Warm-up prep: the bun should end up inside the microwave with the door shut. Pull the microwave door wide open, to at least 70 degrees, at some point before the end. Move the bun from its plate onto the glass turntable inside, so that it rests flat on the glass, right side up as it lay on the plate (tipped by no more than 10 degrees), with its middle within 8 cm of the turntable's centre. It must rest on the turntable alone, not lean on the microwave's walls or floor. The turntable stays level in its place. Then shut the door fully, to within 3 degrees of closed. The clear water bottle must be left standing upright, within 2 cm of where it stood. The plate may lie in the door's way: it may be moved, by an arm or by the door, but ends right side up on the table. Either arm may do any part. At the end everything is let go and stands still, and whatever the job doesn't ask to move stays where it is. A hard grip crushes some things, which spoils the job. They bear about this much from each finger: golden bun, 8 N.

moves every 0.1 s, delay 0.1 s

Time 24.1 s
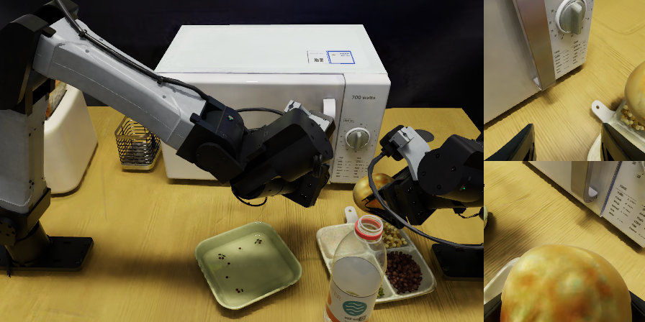C537 R550610370447562558574500567066 L528602377554552567577502436047

L498497517502488500500
L497499514502489501500
L497500512503489501500
L499500512503488500500
L499500512503488500500
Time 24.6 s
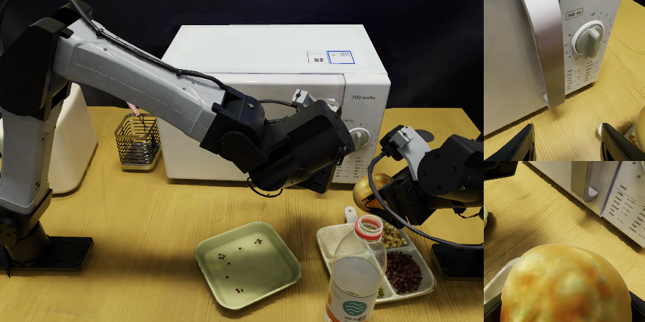C537 R550610370447562558574500567066 L531600382546549574585501447047

L498499513503488500500
L496500511503490501500
L495501509503490501500
L494502507504489501500
L495503506503491501500
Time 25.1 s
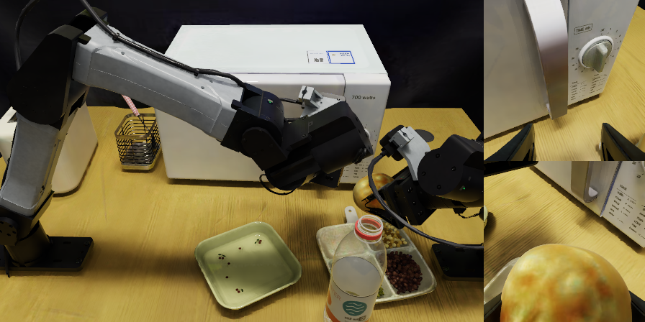C537 R550610370447562558574500567066 L532598384540548578589500455047

L494504505503494502500
L492504503502496502500
L494502503502497502500
L495502502502497501500
L496502502502498501500
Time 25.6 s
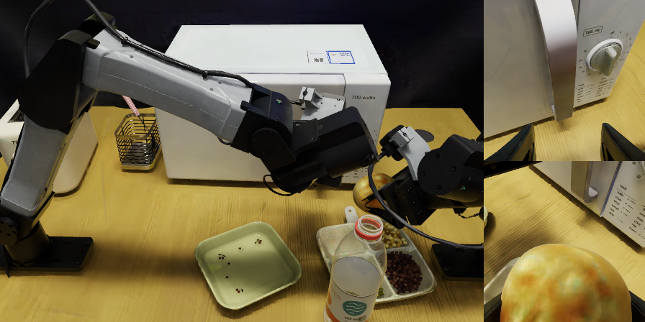C537 R550610370447562558574500567066 L531599385536547581591501460047

L498501501
hold
hold
hold
hold
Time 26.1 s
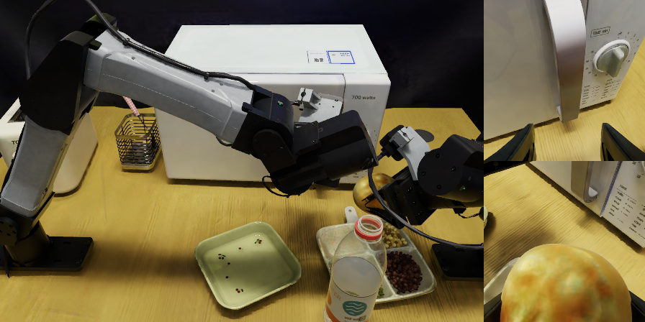C537 R550610370447562558574500567066 L530599386534546582592502461047

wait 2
L503502504
L505504508
L509507516
L511510523
L512511527
L513512525
L513512518498503501500
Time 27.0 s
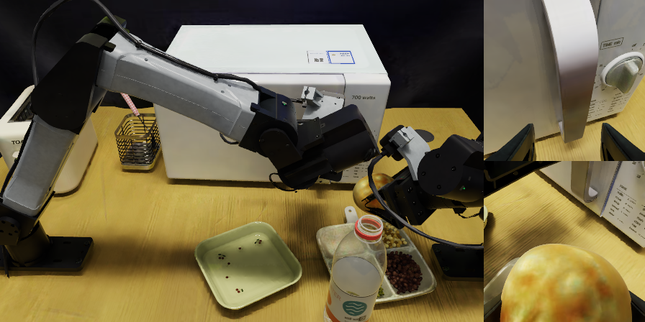C537 R550610370447562558574500567066 L533601394532544584593502464047

L512511513498504501500
L511509508498504501500
L510506505498504500500
L508504503497503499493
L507503501497503499493
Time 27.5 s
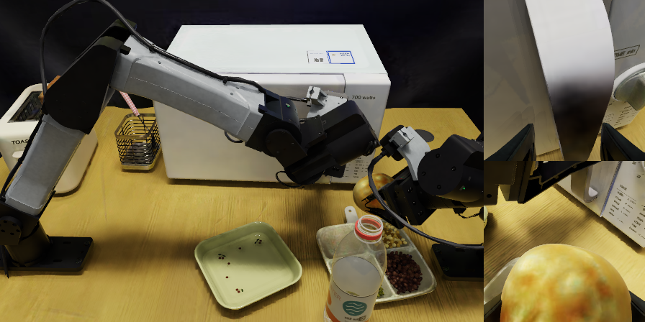C537 R550610370447562558574500567066 L535604398532544584593503463045

L506502501497503499500
L506502500497503499500
L505502500498502499500
L504502501
L503501500499501500460
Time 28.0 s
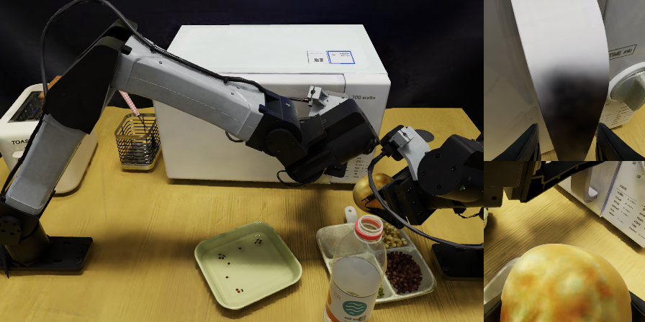C537 R550610370447562558574500567066 L536604398533545583592502462040

L502501500499501500460
L500500501500500500478
L499500501500500501478
L499500500500500501478
L498500497500502501490
L498500493500503501490
L495500483500507501490
L492500473500510501490
L487500462500514502490
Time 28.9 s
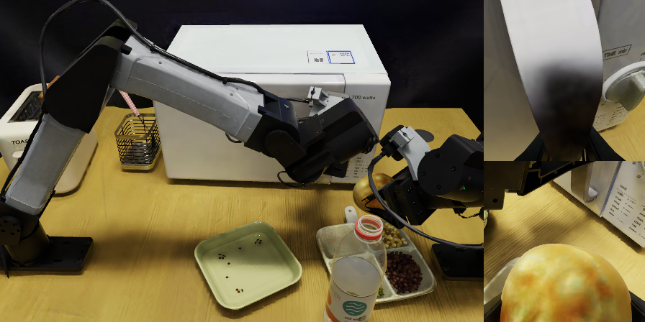C537 R550610370447562558574500567066 L536605396537545581591500459023

L483500455500517502490
L484500460500515502490
L481500461500515502490
L479499461500515502490
L476499458500517502490
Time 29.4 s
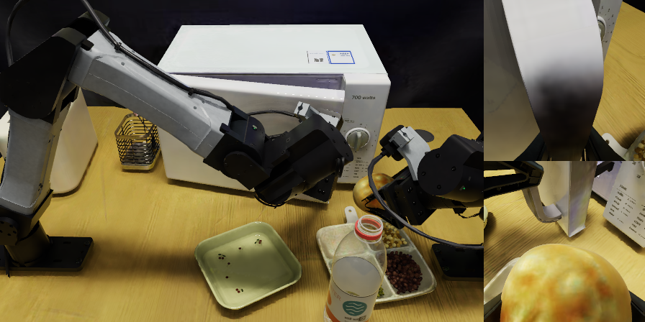C537 R550610370447562558574500567066 L531605381552545573581500442023

L473499458500517502490
L471499460500517502490
L471498461500517502490
L468498462500517502490
L466498464500517502490
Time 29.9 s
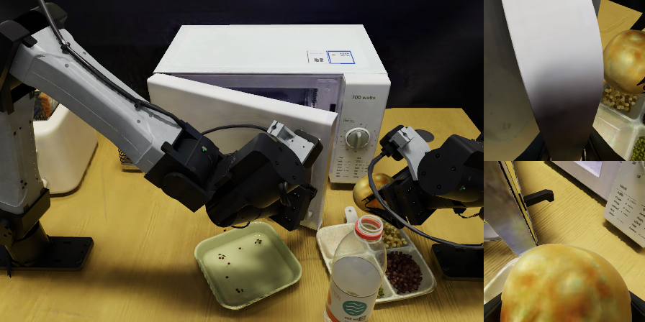C537 R550610370447562558574500567066 L523605366566545561568500426023

L465498465500517502490
R496499503501501500500 L463498467501517501490
R492499506502502501500 L462497469501517501490
R488497509502502502500 L461497471501517501490
R479495515504504503500 L460497474501517501490
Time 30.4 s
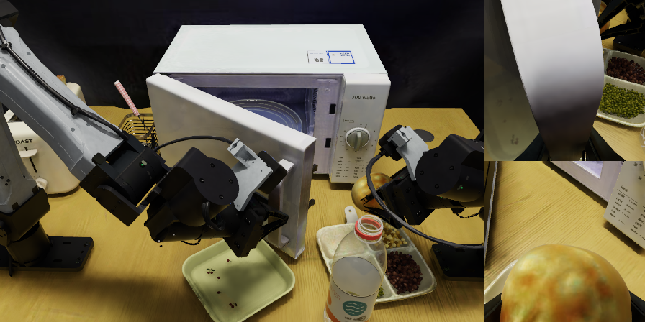C537 R549610371448561559575500566066 L509605351578546542547501412023

R471493519506505504500 L459496475501517500490
R465493520506505505500 L459496477501516500490
R460489522507505507500 L458496479501516500490
R457484524508505509500 L457496482501516500490
R456481524508506511500 L457496483501516500490
